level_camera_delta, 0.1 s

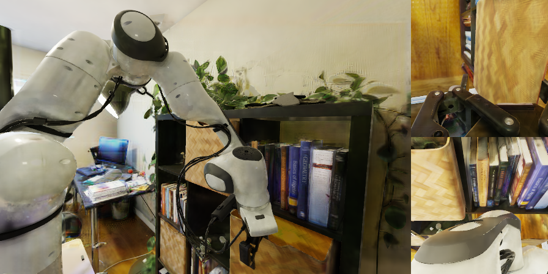R 171 390 478, 20 95 23, 67 -31 67, 88. Camera 653, 0 7 100, 100 -2 0

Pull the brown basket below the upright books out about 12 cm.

R475497481496497501499
